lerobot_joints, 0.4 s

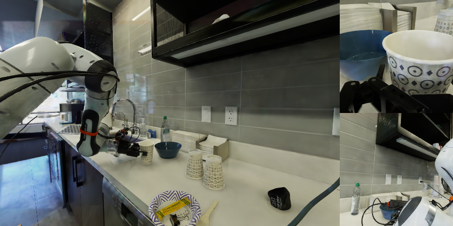R joints -4 40 45 -122 -108 78 -31, 589 145 68, 69 -71 -17, -72 -70 0, 83. Camera 118 -462 346, 73 68 -8, 68 -73 0
{"j1.pos": -4.2, "j2.pos": 40.4, "j3.pos": 45.4, "j4.pos": -122.3, "j5.pos": -108.1, "j6.pos": 78.3, "j7.pos": -31.2, "grip.pos": 100}

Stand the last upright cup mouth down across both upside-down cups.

{"j1.pos": -4.2, "j2.pos": 40.8, "j3.pos": 45.5, "j4.pos": -122.0, "j5.pos": -107.6, "j6.pos": 78.3, "j7.pos": -31.2, "grip.pos": 91}
